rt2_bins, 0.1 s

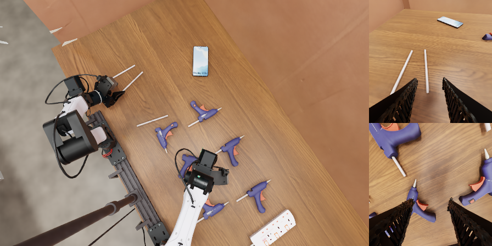R 278 -81 81, 17 -5 -98, -47 -88 -4, 62. L 156 433 66, 82 14 -56, 18 -98 2, 45. Camera 218 -18 999, 11 17 -98, 85 -52 1

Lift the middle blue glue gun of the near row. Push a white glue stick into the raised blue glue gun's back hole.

0 128 136 128 128 128 120 78 128 128 128 128 128 128 131
